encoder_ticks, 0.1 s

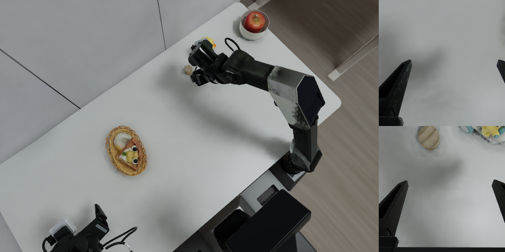R joints 16 118 -98 40 -16 26, 447 -258 89, 50 -14 -85, -24 -97 1, 90. L joints -9 75 -48 16 9 -8, 298 316 132, 71 3 -71, 4 -100 0, 91. Camera 173 33 839, 20 -16 -97, -63 -77 0
2229,3386,938,2506,1870,2341,90,1948,2901,1504,2230,2150,1961,91

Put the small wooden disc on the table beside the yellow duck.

2232,3337,959,2509,1869,2343,92,1948,2901,1504,2230,2150,1961,91
